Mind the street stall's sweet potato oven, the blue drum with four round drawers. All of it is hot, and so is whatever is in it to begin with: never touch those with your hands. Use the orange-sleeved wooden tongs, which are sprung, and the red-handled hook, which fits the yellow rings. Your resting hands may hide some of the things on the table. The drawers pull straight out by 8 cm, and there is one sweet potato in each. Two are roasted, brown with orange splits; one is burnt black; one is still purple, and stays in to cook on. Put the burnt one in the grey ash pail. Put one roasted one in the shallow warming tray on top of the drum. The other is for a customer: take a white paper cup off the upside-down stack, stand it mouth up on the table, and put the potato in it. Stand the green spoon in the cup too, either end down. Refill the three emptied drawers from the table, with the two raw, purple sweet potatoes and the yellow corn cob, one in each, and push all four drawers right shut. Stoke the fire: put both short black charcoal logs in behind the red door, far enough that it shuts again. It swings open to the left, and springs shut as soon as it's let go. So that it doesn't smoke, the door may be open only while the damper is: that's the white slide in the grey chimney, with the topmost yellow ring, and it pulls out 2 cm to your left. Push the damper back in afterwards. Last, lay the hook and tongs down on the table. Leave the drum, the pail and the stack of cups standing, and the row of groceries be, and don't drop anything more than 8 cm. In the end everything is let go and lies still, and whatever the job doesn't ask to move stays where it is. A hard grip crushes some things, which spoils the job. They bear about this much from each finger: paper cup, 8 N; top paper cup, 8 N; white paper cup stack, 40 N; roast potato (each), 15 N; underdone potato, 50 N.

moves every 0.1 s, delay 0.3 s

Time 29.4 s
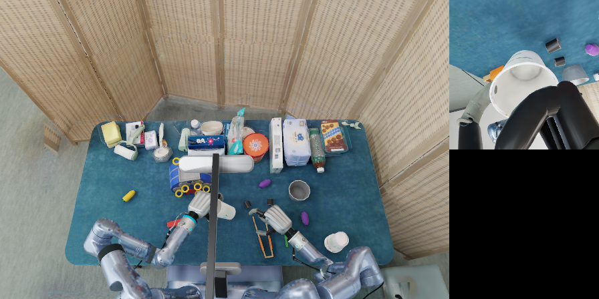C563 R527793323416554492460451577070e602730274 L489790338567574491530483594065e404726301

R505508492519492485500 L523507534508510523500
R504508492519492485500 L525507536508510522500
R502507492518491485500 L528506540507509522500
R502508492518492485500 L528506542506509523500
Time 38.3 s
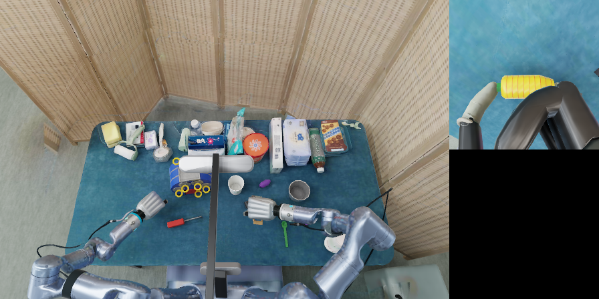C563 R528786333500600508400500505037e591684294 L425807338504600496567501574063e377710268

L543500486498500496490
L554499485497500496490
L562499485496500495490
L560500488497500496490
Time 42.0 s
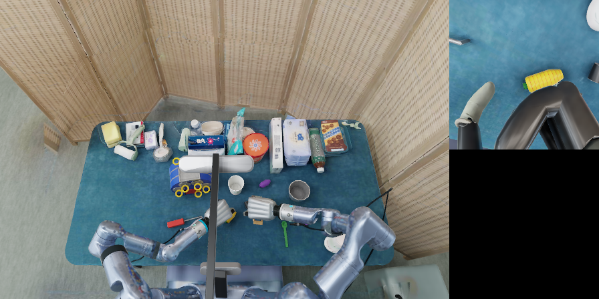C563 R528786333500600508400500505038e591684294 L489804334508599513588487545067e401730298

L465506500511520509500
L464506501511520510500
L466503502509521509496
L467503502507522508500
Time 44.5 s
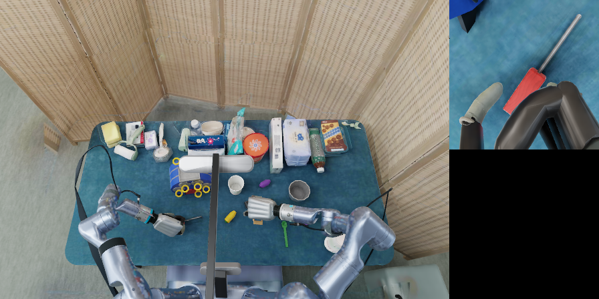C563 R528786333500600508400500505038e591684294 L445812330508594534574518435047e406718306

L499510500
L499506500500500499460
L500502500500500500460
L500500500500500500482
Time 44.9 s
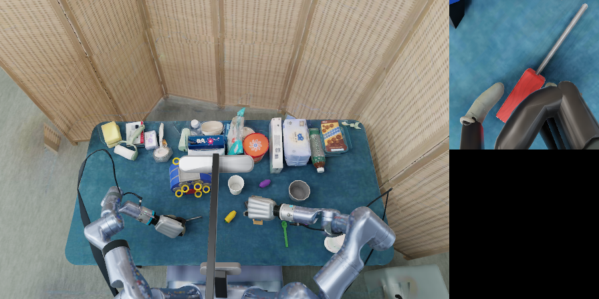C563 R528786333500600508400500505038e591684294 L445817330508594534574518435047e407725305

L499500501500500500482
L499500501500499500482
L501496498500498500490
L501491499501497500490
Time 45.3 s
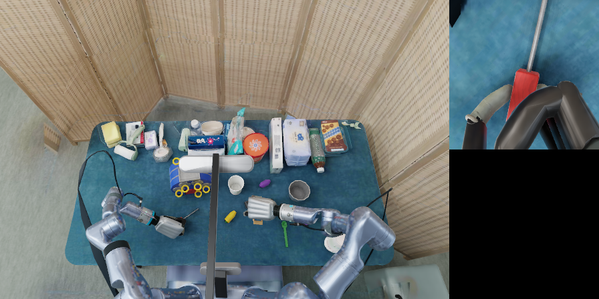C563 R528786333500600508400500505038e591684294 L445818330508594534574517435024e407726304

L504493495500489500490
L507497491500483500490
L510499485499479500490
L510499484499477500490
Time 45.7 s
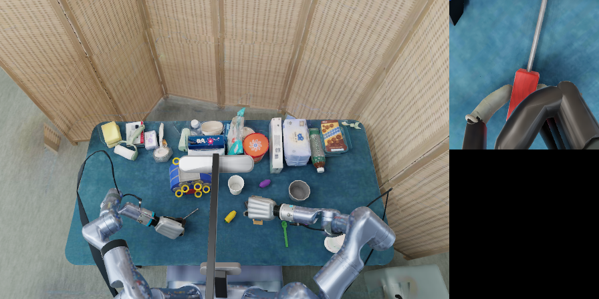C563 R528786333500600508400500505038e591684294 L445816329506593536578518440024e405720304

L509500482498477500490
L510500483498477499490
L508500486498482499490
L507500489498486499490
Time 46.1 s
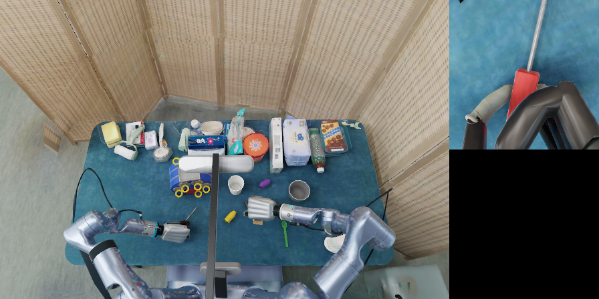C563 R528786333500600508400500505038e591684294 L449816324495593536592518466024e397711300

L503500496499493500490
L501500498
hold
hold
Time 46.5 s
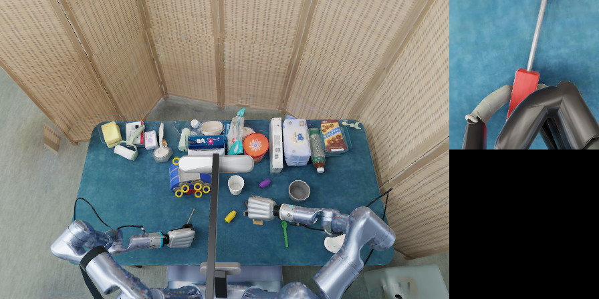C563 R528786333500600508400500505038e591684294 L452816319489594533597517485024e391710294

hold
L500503501501500498490
L500506501502500496490
L501508499501500495490
L500508498501500495490
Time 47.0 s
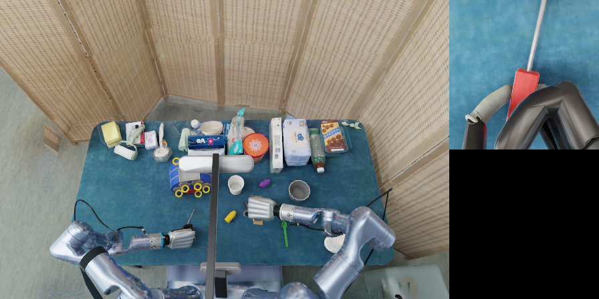C563 R528786333500600508400500505038e591684294 L452816319489594533597517485024e390711294

L500505499501500497527
L500503499500500499527
L500501500499500500520
L500500499499500500505
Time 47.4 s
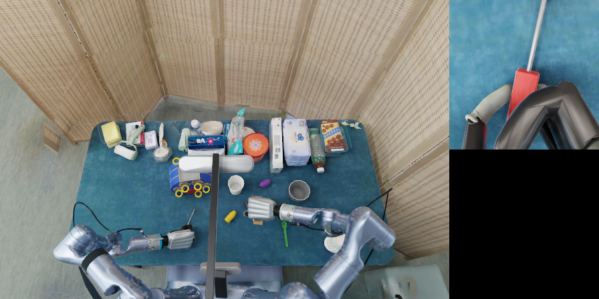C563 R528786333500600508400500505038e591684294 L452819320495593535598511485024e390716293

hold
hold
hold
L499500498502506500500
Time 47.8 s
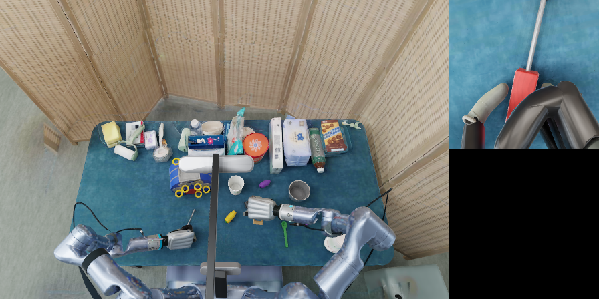C563 R528786333500600508400500505038e591684294 L452819319495594535598511484038e391717293

L498499496503512500500
L498499497503515500500
L499498498503515500500
L499499499502509500460
L500500500501503499460
L501500500500500499483
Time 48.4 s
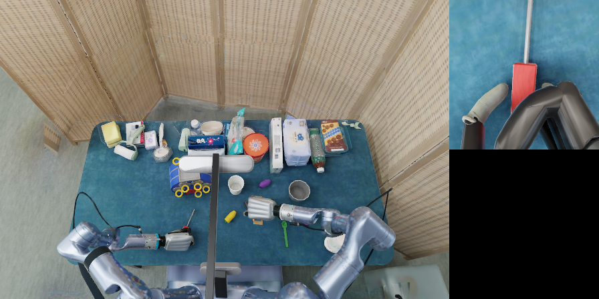C563 R528786333500600508400500505038e591684294 L451818318502592539593512467038e393717295

L501500499500500500483
L501500499500500500483
L500491500
L500482501
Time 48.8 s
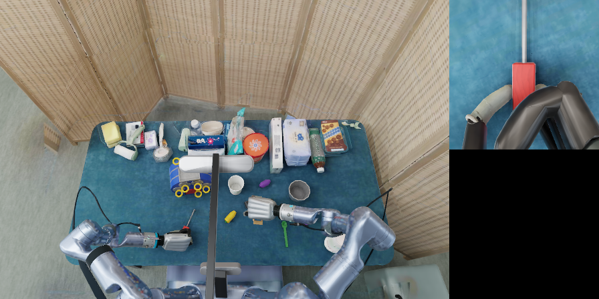C563 R528786333500600508400500505038e591684294 L451818318503592540593512464023e394716296

L506473500499499500490
L511469499498497501490
L521461498496495501490
L528456496495493501490
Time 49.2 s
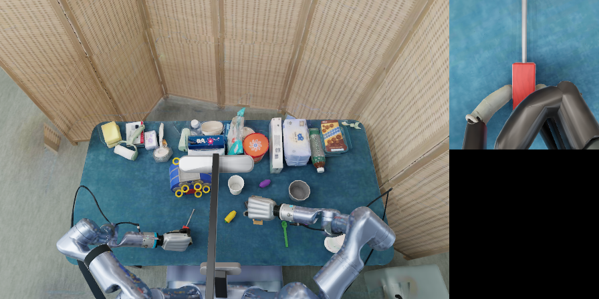C563 R528786333500600508400500505038e591684294 L452813317503592539593512465023e393710297

L532453495495493501490
L530455494495494502490
L524464496496495501490
L518473496497497501490
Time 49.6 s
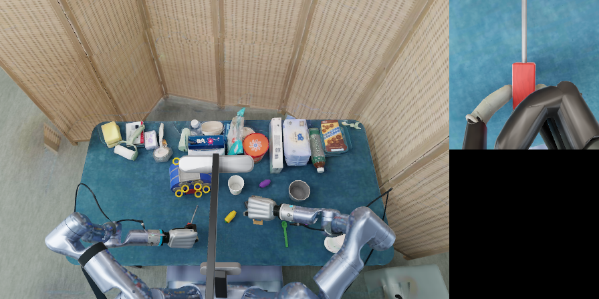C563 R528786333500600508400500505038e591684294 L461796317498595532596512473023e394695296

L509486497
L504494499
hold
hold
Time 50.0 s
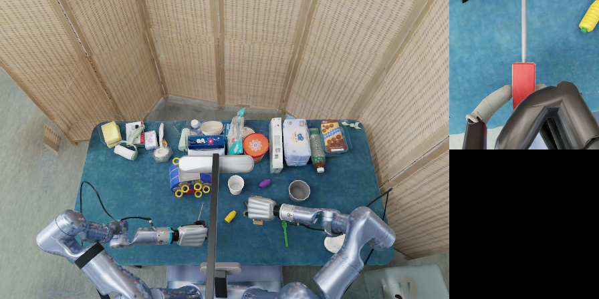C563 R528786333500600508400500505038e591684294 L468785315495596528597512478023e396684295

hold
R493494502500498500500 L501500511
R486487503499497500500 L501501521500500499490
R475477506499494500500 L502501530
R468471508498492500500 L502501533501500498490
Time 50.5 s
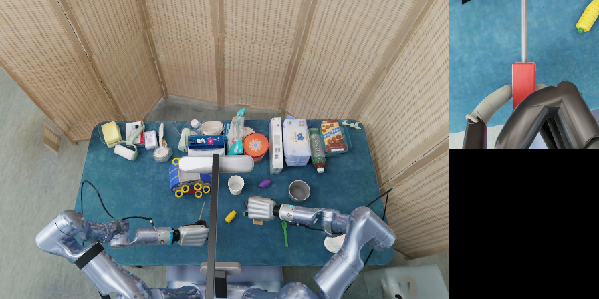C563 R527785333500600508400499505038e589683294 L468785316494596527597512478023e397683296

R463467510498491500500 L503500532
R463467510499491500500 L502501528501500498490
R464467510499491500500 L502501516
R465468510498491500500 L501501506
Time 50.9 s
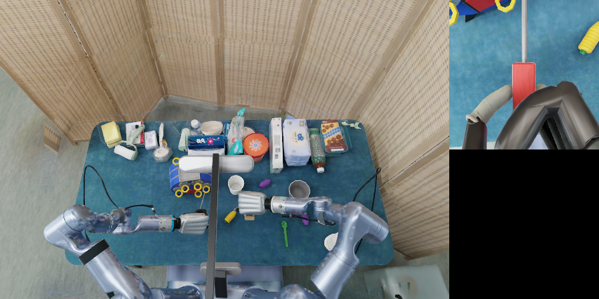C563 R515774336499600503400499496038e581677297 L469786329496596527597510479023e400684299

R472475508499492499500 L501506499
R478483504500494499500 L501512499
R490493501500497500500 L501516499
R497498500 L501517499
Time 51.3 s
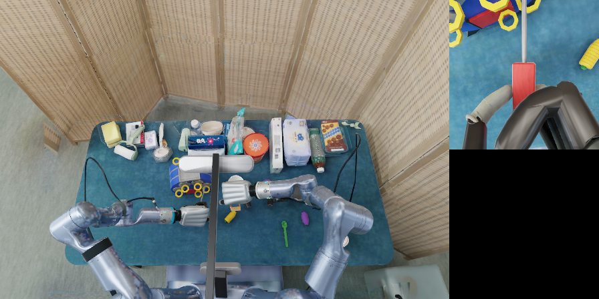C563 R501761340498600500401498486038e572671300 L469787333497596528597509479023e402687301

L501511493
L502504486
L504500477
L505500471
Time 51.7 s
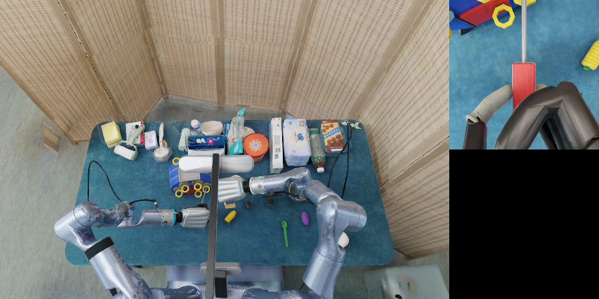C563 R499759340498600500401498483038e568670300 L469793332497596529597509479023e401691302

L506500464
L507500462
L506499464
L506499467
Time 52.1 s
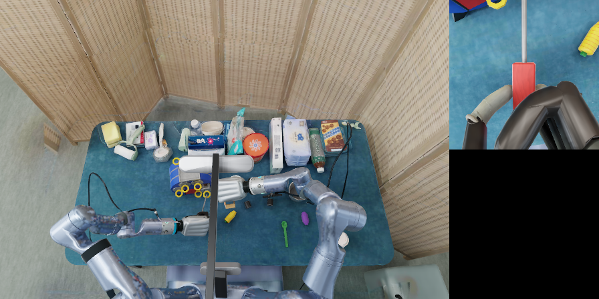C563 R499760340498600500401498483038e568670300 L471793322497595530597510479023e397693299

L504500481
L502500492
hold
hold
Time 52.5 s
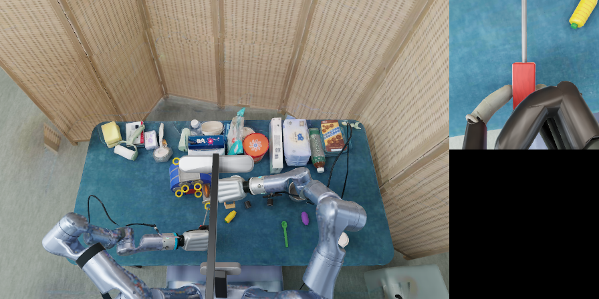C563 R499760340498600500401498483038e568670300 L472793311497596528597509479023e393695296

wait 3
R489498497500500499506
R478496493500500499506
R460491487
R451488485
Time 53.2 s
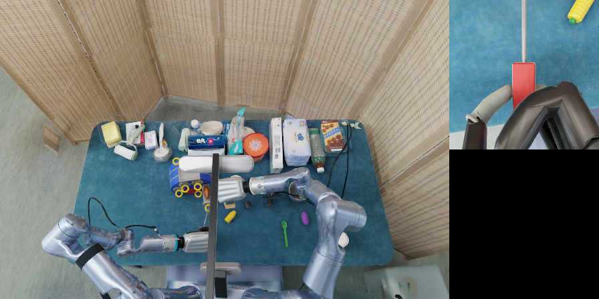C563 R498760340499600500401499483038e567669300 L472793311497596528597509479023e392695295

R466505490
R488526497
R498536504
R493531506
